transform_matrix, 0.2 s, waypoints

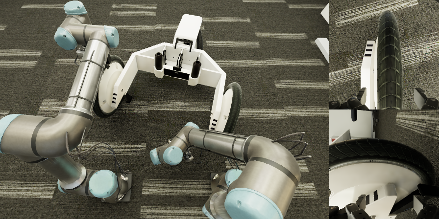R 247 -195 184, 44 -88 -20, -9 18 -98, 80. L 571 369 391, -1 -2 -100, 29 96 -2, 80. Camera -104 37 1076, 50 -1 -86, -1 -100 1
right matrix: -0.894 -0.088 0.439 0.247 -0.448 0.180 -0.876 -0.195 -0.002 -0.980 -0.200 0.184; gripper: 0.080
left matrix: -0.956 0.293 -0.010 0.571 0.293 0.956 -0.022 0.369 0.003 -0.024 -1.000 0.391; gripper: 0.080

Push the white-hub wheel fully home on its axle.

right matrix: -0.900 -0.090 0.426 0.247 -0.436 0.172 -0.884 -0.195 0.006 -0.981 -0.194 0.184
left matrix: -0.956 0.293 -0.004 0.571 0.293 0.956 -0.013 0.369 0.000 -0.013 -1.000 0.381
